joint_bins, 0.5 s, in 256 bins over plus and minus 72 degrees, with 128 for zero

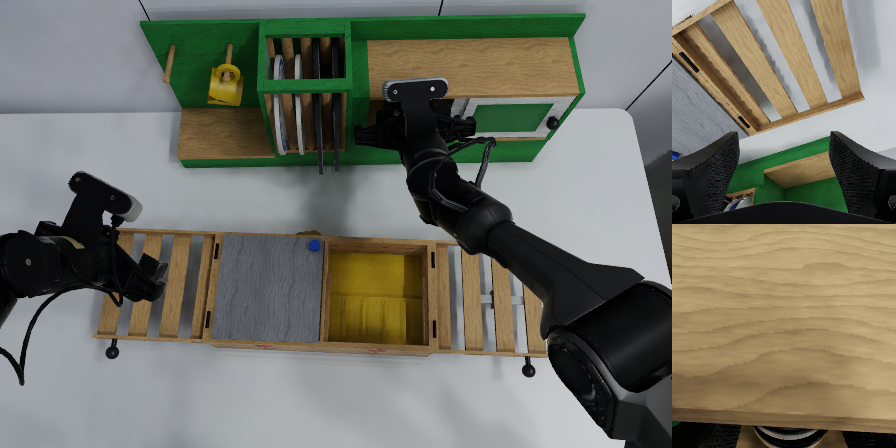R joints 26 123 -84 79 -23 -68, 560 -124 138, 87 2 -50, 3 -100 2, 50. L joints -4 89 -56 -15 42 37, 340 247 161, 32 -19 -93, 51 86 0, 70. Camera 137 -3 799, 35 -1 -94, -5 -100 0

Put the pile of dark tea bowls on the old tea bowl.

127 128 129 123 129 132 166 128 128 128 128 128 128 178
